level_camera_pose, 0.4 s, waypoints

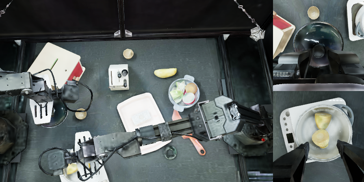R -170 876 89, -42 90 -10, -23 0 97, 43. L -277 831 257, 0 100 0, 16 0 -99, 25. Camera 1007, 1 93 36, 100 -1 0
R457719272458590490477500597043 L431708314500600500516500401025

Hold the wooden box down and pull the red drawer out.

R464706287446583487477500597043 L431708314500600500516500401000
